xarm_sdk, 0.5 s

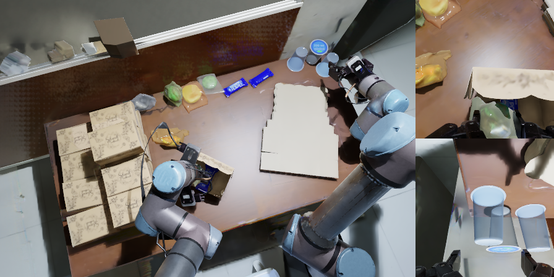R 667 -600 123, 87 0 -50, -1 100 0, 79. L 425 48 117, 18 -23 -95, -68 -74 5, 45. Camera 215 66 1146, 28 -9 -95, -30 -96 0
right.set_servo_cartesian([666.9, -599.7, 123.3, 179.9, 60.0, -179.8])
right.set_gripper_position(770)
left.set_servo_cartesian([424.6, 47.5, 116.6, 177.1, -17.0, -41.7])
left.set_gripper_position(436)

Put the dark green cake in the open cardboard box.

right.set_servo_cartesian([666.8, -599.6, 123.3, 179.9, 60.0, -179.8])
right.set_gripper_position(772)
left.set_servo_cartesian([429.4, 42.9, 100.2, 177.1, -17.0, -41.7])
left.set_gripper_position(434)
